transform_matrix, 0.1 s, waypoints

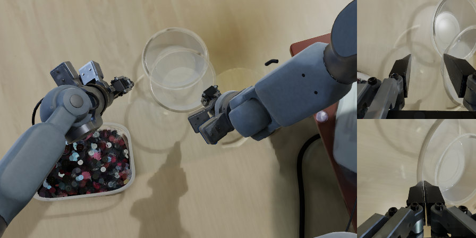R 482 -95 120, 43 17 -89, 84 30 46, 2. L 560 75 147, 33 -40 -85, 15 -87 47, 39. Camera 110 79 1428, 26 -8 -96, -29 -96 0
right matrix: -0.341 0.837 0.428 0.482 0.940 0.296 0.171 -0.095 0.017 0.460 -0.887 0.120; gripper: 0.002
left matrix: 0.930 0.154 0.334 0.560 0.288 -0.869 -0.402 0.075 0.228 0.471 -0.852 0.147; gripper: 0.039

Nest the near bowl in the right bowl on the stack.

right matrix: -0.342 0.835 0.431 0.548 0.940 0.299 0.166 -0.099 0.010 0.462 -0.887 0.116; gripper: 0.000
left matrix: 0.929 0.161 0.333 0.560 0.296 -0.863 -0.409 0.076 0.221 0.478 -0.850 0.147; gripper: 0.041
